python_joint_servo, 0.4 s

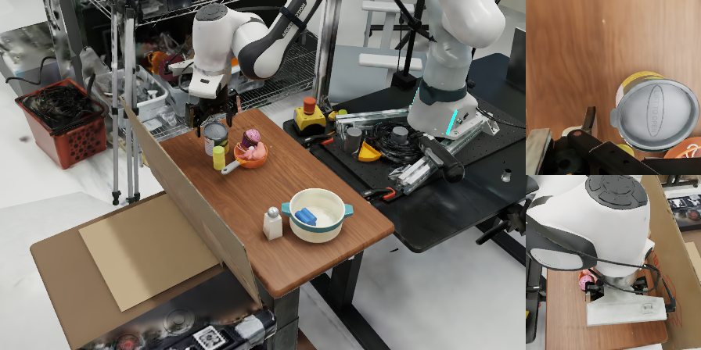R joints -15 31 -1 -110 -9 142 -101, 606 -198 64, 0 -11 -99, -100 -3 0, 89. Camera 1020 811 854, -37 -66 -66, -88 48 1
arm.servo_j([-0.268, 0.542, -0.025, -1.912, -0.151, 2.478, -1.766])
arm.gripper.move(0.089)

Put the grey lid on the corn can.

arm.servo_j([-0.275, 0.543, -0.016, -1.906, -0.148, 2.462, -1.771])
arm.gripper.move(0.049)
